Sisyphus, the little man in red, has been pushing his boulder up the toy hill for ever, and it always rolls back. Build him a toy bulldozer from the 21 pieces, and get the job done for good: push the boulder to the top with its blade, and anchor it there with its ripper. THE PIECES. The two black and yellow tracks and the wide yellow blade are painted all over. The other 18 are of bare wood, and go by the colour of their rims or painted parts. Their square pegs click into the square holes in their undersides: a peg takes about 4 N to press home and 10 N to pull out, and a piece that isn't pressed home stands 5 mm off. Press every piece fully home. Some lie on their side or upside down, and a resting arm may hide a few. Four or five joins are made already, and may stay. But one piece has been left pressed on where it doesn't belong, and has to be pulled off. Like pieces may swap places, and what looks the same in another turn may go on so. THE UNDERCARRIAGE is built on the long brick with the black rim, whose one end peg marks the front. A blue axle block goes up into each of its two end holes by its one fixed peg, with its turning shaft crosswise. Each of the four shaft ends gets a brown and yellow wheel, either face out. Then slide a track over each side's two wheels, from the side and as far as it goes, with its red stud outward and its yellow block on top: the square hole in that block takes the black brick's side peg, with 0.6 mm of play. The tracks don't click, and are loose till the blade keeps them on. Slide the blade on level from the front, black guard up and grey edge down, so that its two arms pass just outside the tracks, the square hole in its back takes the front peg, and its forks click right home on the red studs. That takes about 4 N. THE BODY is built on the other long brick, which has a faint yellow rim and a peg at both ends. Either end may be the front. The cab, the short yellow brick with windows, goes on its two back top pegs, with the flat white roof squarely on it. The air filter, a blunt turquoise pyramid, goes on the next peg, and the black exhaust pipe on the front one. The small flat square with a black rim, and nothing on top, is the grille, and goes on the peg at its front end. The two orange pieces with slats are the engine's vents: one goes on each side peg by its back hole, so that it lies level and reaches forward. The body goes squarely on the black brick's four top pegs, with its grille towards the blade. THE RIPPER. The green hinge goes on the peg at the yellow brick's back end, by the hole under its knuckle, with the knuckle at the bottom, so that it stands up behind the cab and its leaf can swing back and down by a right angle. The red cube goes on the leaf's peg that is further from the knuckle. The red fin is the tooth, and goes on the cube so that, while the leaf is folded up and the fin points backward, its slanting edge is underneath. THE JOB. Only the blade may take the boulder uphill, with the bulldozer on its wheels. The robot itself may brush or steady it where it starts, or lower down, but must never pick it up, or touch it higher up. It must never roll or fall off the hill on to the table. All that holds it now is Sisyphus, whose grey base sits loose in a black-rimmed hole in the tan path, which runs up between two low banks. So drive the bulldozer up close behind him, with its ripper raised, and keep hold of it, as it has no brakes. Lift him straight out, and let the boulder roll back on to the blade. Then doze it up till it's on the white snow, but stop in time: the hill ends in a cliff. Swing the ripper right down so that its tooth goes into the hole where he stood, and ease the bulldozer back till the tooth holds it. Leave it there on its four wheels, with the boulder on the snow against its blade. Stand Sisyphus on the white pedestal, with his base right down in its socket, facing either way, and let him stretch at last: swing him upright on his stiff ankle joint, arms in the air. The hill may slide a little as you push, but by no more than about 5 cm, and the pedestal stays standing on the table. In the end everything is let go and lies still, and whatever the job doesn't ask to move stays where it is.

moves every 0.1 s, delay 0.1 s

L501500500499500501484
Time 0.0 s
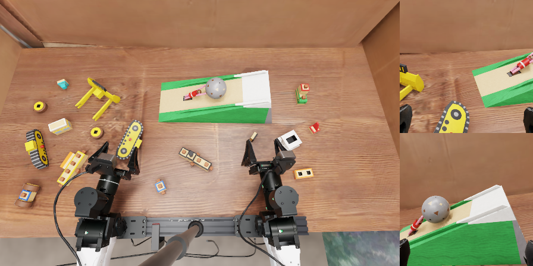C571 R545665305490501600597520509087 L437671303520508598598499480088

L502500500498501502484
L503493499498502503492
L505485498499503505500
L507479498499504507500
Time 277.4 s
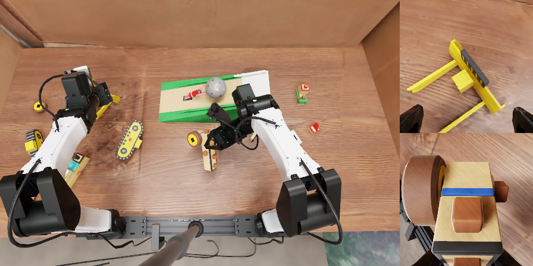C571 R505678303438576484561561550031 L401679355471567568593504535071

R498498503 L457515504499485498500
R498498503 L456516502499485498500
R498498503 L458516501499485498500
R498498503 L458517499500485498500
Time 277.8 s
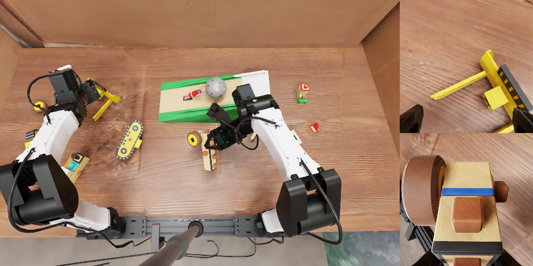C571 R505678303438576483561561550031 L388681357462568563587503549071

R499498503 L457517498500485498500
R499498502 L458517497500486498500
R499498501 L457518495500486498500
R499499501 L457519494500485498500
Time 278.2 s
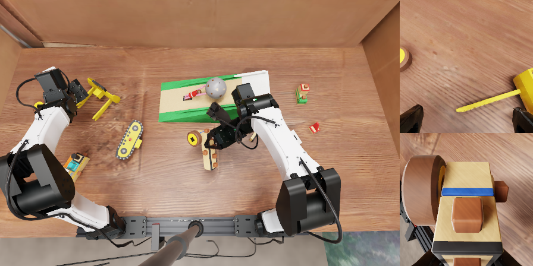C571 R505678304438576484561561550031 L375684357455568558580501560071

R499499501 L460519493499486498500
R499499501 L459520491499486498500
R499499501 L458520490500486498500
R499499501 L460520489500486498500
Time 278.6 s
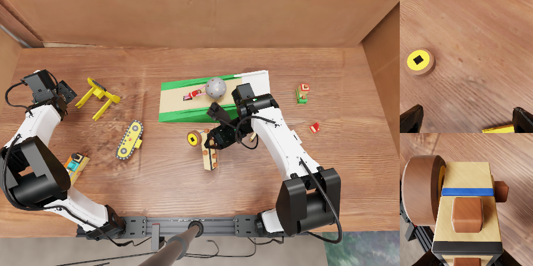C571 R505678304438576484561561550031 L362688355448568552571500570071

L461521489500486498500
L465521489500488498500
L470519491500490498500
L475520494499492499500
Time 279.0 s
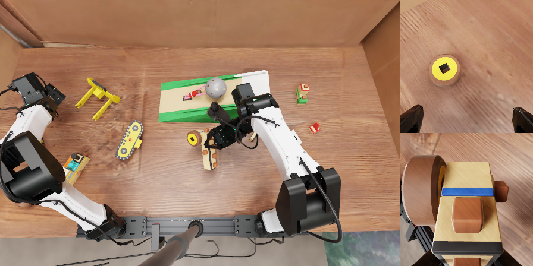C571 R505678304437576484561561550031 L350691352443569546562499579071

L480520498499494499500
L483521499499495499500
L486521499499496499500
L487519499499496499500
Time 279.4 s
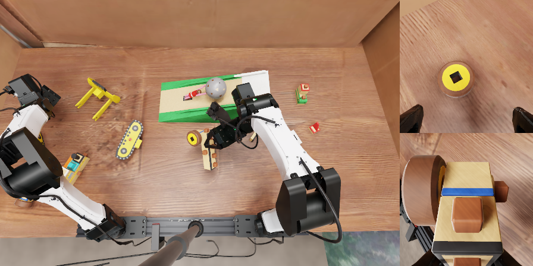C571 R505678304437576484561561550031 L345695352442569543558499581071

L491517499499497499500
L494516497498497499500
L497517494498498499500
L498518493497498498500
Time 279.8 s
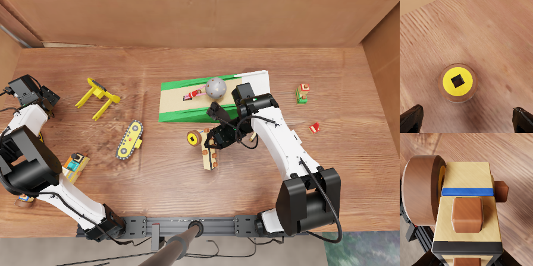C571 R505678304437576484561561550031 L343696353441569542557499582071

L499520491497498498500
L499521491496498498500
L499521491496498497500
L499521491496498497500
L499521491496498498500
L499521491496498498500
L500521491496498497500
L500521491496498497500
L500521491496498498500
L500521491496498498500
L500521491496498497500
L500521491496498497500
L500521491496498497500
L500521491496498498500
L500500500500500500500
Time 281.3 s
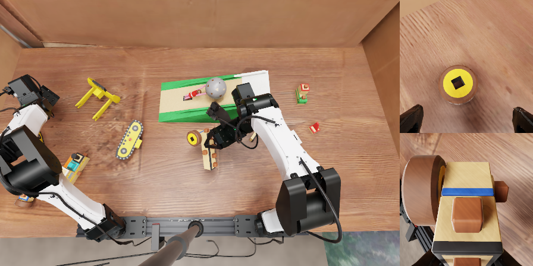C571 R505678304437576484561561550031 L343696353441569543557498582071

L500500500
hold
hold
hold
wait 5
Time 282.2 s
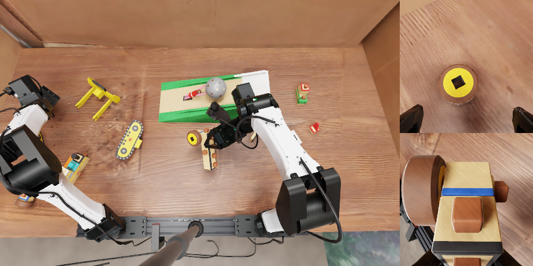C571 R505678304437576484561561550031 L343697353441569542557498582071

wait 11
L501506497499499499500
L500509496
L500511495498499499500
L500512495498499498500
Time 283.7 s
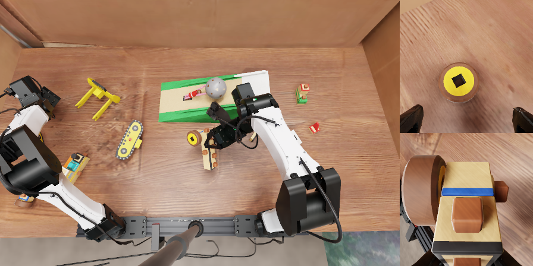C571 R505678304437576484561561550031 L343698352441569542557499582071

L500512495497499498500
L500514494497498498500
L501516494497498498500
L501515495497499498500
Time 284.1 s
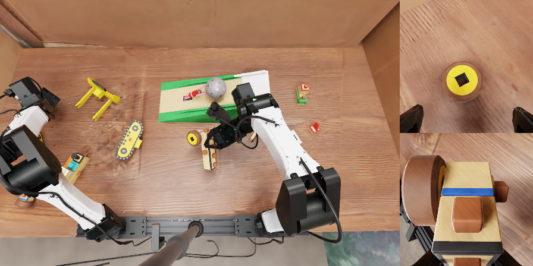C571 R505678304437576484561561550031 L342698351441569542557499582071

L500514496497499498500
L500511497
L500510498
L501510499
L501510499
L501510499
L501510499
L501510499
L501510499
L501510499
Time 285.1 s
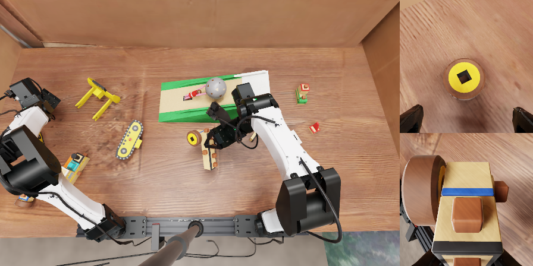C571 R505678304437576484561561550031 L342699351441570541556499583071

L500509499
L500507500
L499503501
hold
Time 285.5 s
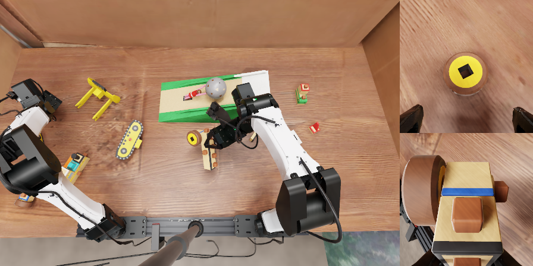C571 R505678304437576484561561550031 L343701350442571539556500583071

hold
L499500502
L499500501
L499500502
L499499502
L499499502
L499499502
L499499502
L499499502
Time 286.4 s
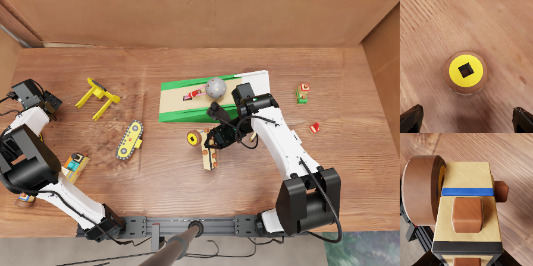C571 R505678304437576484561561550031 L343702350442572539556500583071

L499498502
L499497502
L499497502
L499496502
L495497505502502501500
L492496507502505501500
L488499509502509501500
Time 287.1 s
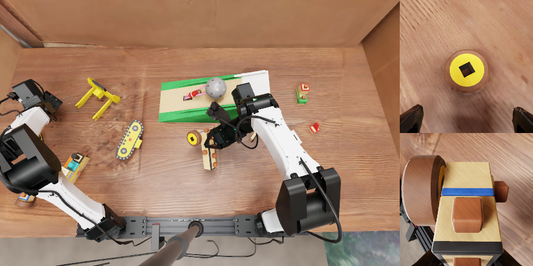C571 R505678304437576484561561550031 L343702350442572539556500583071

L485500510502512501500
L483505511502517501500
L484508513501521500500
L490506511500518500500
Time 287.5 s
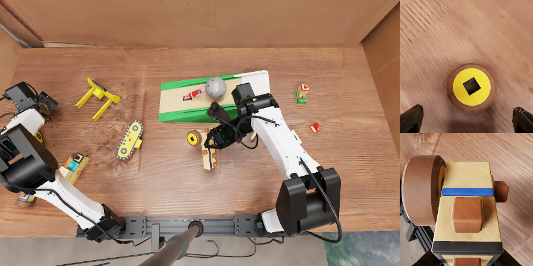C571 R505678304437576484561561550031 L337704351445571544562499578071

L494505513501514500500
L497503516502510501500
L498502515502507501500
L497503512502505501500
